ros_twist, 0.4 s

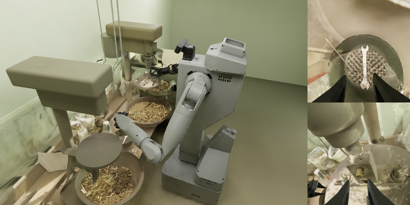R 443 -226 493, 92 24 -31, 13 -93 -35, 26. L 550 163 157, 18 -43 -89, -98 -15 -13, 38. Camera -145 1185 1240, 31 -76 -56, -93 -38 0

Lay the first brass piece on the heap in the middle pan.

right_twist: {linear: {x: 0.009, y: 0.002, z: -0.001}, angular: {x: 0.00, y: 0.00, z: 0.00}}
right_gripper: {position: 0.026}
left_twist: {linear: {x: 0.000, y: 0.000, z: 0.000}, angular: {x: 0.00, y: 0.00, z: 0.00}}
left_gripper: {position: 0.038}
